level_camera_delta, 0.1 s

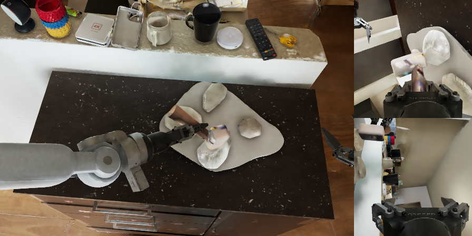R 366 630 310, -62 -24 75, 18 -97 -16, 101. L 66 736 347, 80 38 47, -50 86 14, 31. Camera 862, 0 89 45, 100 0 0

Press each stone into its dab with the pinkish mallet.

R500500500500500500501 L498513497500500500469
